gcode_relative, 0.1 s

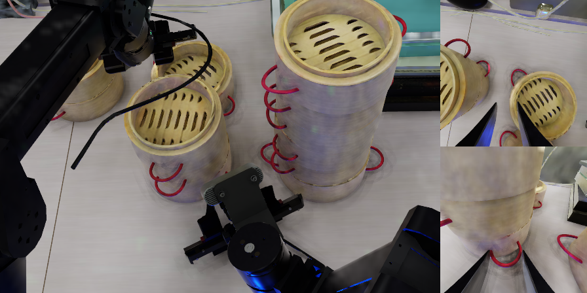R 337 70 24, 85 43 -29, 45 -89 1, 41. L 532 193 94, 46 9 -88, 19 -98 0, 30. Camera 1 0 725, 50 10 -86, 3 -100 -9

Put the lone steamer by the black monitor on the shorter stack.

T1 G91 G1 X0.0 Y0.0 Z0.0 A0.0 B0.0 C0.0 S31.0
T2 G91 G1 X-1.8 Y-2.5 Z0.1 A-0.2 B1.1 C-2.3 S31.2
